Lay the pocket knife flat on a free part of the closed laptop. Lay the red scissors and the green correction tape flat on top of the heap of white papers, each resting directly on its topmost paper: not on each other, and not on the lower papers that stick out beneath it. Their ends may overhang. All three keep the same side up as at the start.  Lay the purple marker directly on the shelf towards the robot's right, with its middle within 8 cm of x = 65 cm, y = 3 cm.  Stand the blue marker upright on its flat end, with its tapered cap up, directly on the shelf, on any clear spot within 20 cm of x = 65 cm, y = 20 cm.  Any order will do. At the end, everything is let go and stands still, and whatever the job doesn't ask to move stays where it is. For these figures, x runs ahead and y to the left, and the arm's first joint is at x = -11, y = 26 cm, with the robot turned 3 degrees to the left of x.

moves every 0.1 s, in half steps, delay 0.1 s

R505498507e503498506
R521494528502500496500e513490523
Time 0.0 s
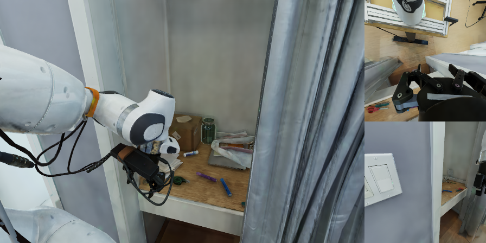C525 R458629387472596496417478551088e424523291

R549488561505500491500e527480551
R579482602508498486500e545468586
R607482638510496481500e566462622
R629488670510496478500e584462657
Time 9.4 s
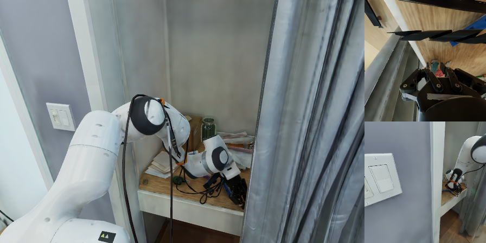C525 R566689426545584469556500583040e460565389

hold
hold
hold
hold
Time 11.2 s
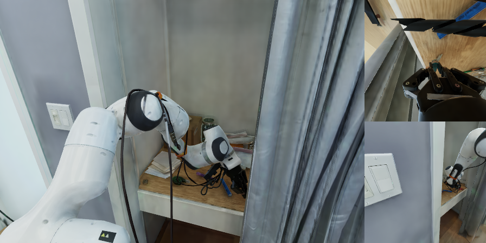C525 R567677432546584473551499586022e459559387

R461484581501462512490
R468492576501466510490
R472494581502466508490
R477490585502464508490
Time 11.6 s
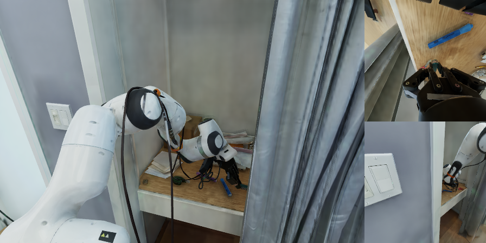C525 R561675444546587482534501594022e458557385

R482490579502466505490
R482490584503464504490
R482492588503462504490
R483496582504466502490
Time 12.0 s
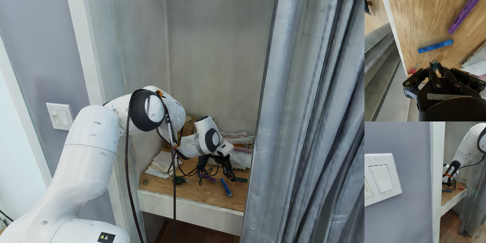C525 R557675456546589491516501599022e460558385

R484498584502466501490
R485500590503464499490
R486502585503466499490
R485502590502464496490
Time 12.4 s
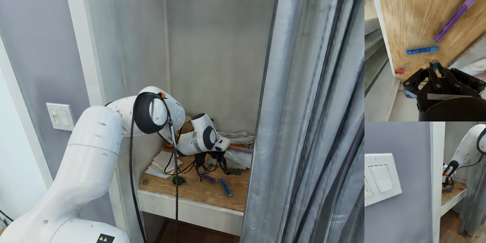C525 R553674468545589501498500600022e461559386

R486502593503462495490
R487502586503466495490
R487504591503466495490
R487504595501464494490
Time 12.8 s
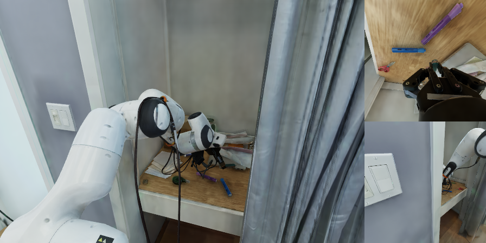C525 R549674480545589510480499598022e462563387

R488502589502466492490
R487502595503464490490
R485504599503464490490
R487504591505466491490
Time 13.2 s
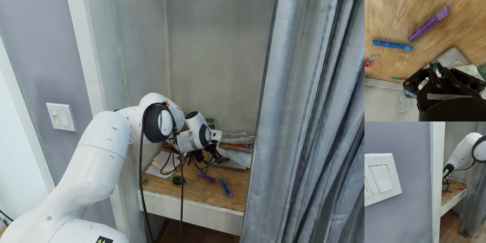C525 R546674492545587519462499593022e464568389

R489506583505468491490
R494506574504466488490
R497518560503476490490
R499528547503486495490
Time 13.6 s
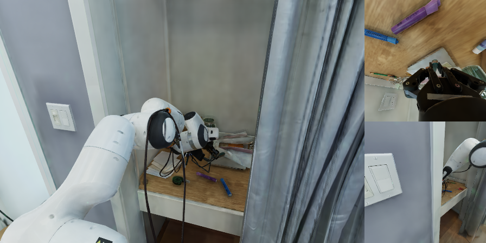C525 R543675503544585528448500585022e465574391

R501534537502492496490
R502526530
R504522522
R504518518
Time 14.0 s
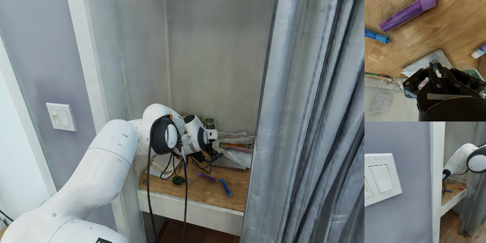C525 R542680506544585529444500583022e466579392

R503518515
R502518513
R502518513
R502518513
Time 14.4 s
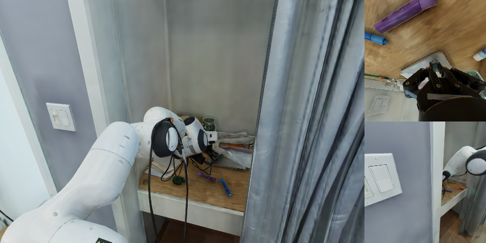C525 R542683507544585529444501583022e466582393

R502512513
R502506513
R501502512
R499502511
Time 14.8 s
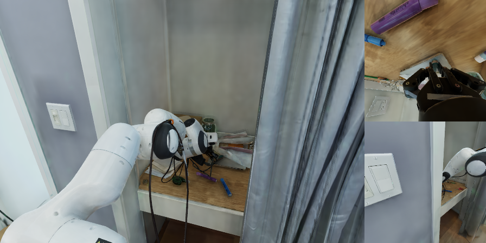C525 R543684507545584530443501582022e467584393

R500502509
R499500506
hold
hold
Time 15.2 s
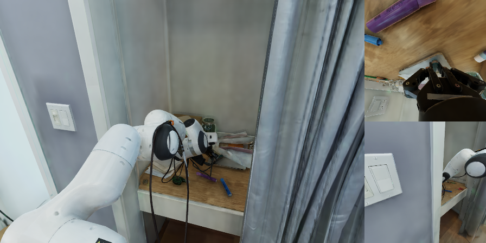C525 R543684508545584531443500582022e467585393

hold
hold
R500500500500502500518
R500498500500502500518
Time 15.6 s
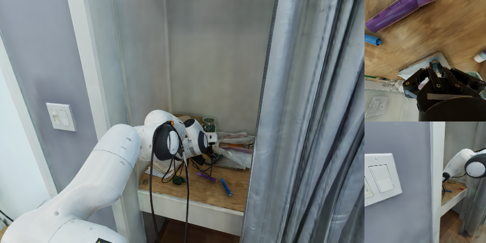C525 R543685509545584531443500582022e467585393

R500498500500502500518
R501498498500502500509
R499476497
R500452496
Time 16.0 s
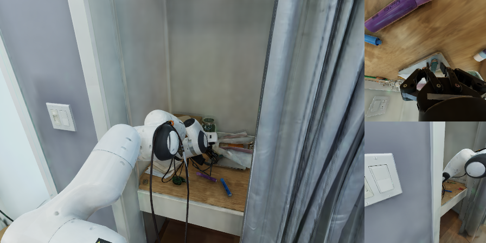C525 R543684509545584531443500583040e467585393

R493432483500508504500
R488420468498514508500
R480438448496528516500
R473460437494538524500
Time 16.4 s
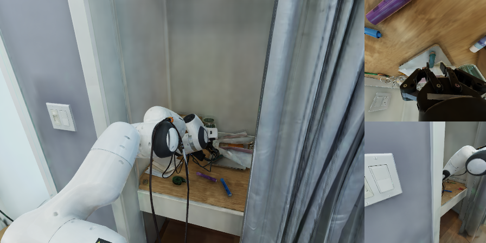C525 R544676510546583532446497584040e467581393

R464482428494546528500
R459494425495548529500
R456500422495550527500
R457502420495552527500
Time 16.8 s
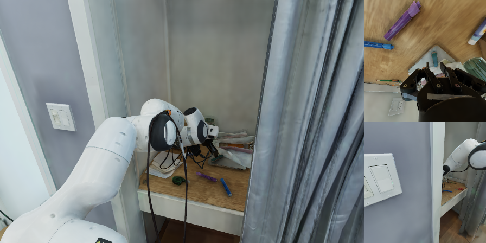C525 R542673504541588523466491594040e465575392

R460500419494552524500
R462498418493554521500
R462498418491554520500
R462498418492554519500
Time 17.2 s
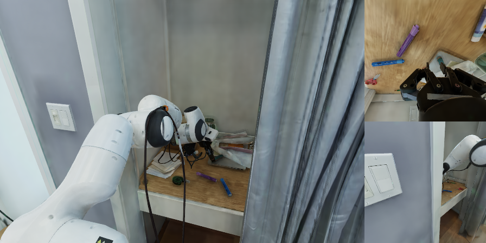C525 R538675497536592513492489599040e463572391

R461498420490554518500
R461498420491554516500
R461498420490554515500
R463498425491552513500
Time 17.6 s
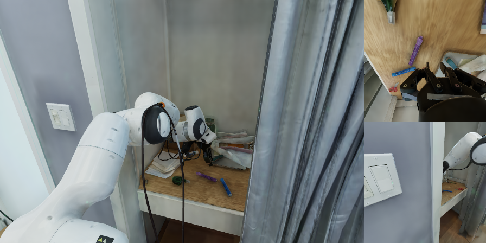C525 R535677489531595502519491598040e461569391

R467494435492540511500
R470494443493534510500
R472492446493530508500
R473492449492528507500
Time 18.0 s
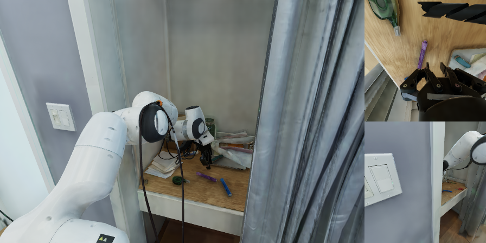C525 R532678484527596495538494592040e460569391

R472492451492526507500
R474490456493522508500
R475490457494520506500
R476490455494522506500
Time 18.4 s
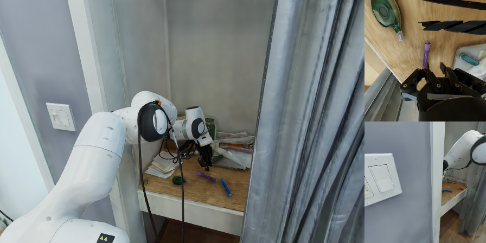C525 R531679481525596490548496588040e459568391

R475490457493520505500
R477488463494514506500
R479486468494508506500
R479486471494506506500
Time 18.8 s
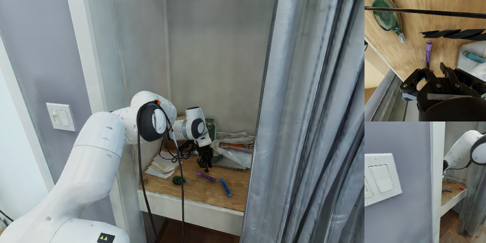C525 R530679479524596488554497584040e459568391

R481486472495506504500
R480486473495506504500
R483486477497504505500
R487490482
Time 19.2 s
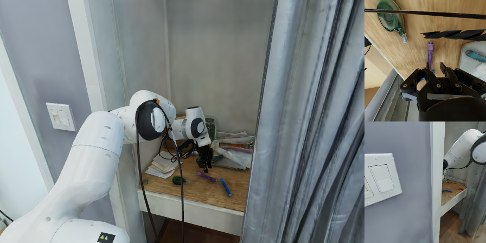C525 R529678477523596486556499583040e458567391

R494494490
R498500495
hold
R501504503
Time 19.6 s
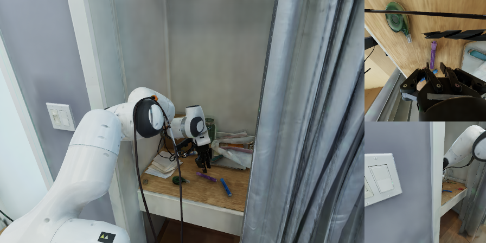C525 R527677475521597485557500582040e457565390

R503504504
R503502506
R503502506
R503502506
R503502506
